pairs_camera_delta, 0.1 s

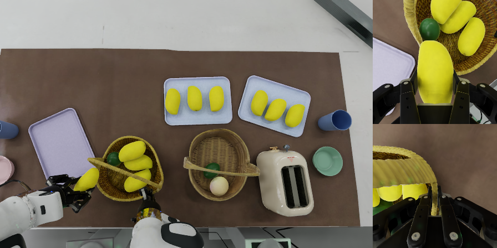R -136 262 743, -15 -16 98, 36 91 20, 11. L -343 207 667, 25 -2 97, 79 59 -19, 55. Camera 851, 2 -16 -99

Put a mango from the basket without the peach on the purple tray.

R: position x=+0 y=+0 z=+0 rotation rx=+0.0 ry=+0.0 rz=+0.0 grip=-11 | L: position x=-71 y=-9 z=+14 rotation rx=+4.1 ry=-2.5 rz=+12.6 grip=-39
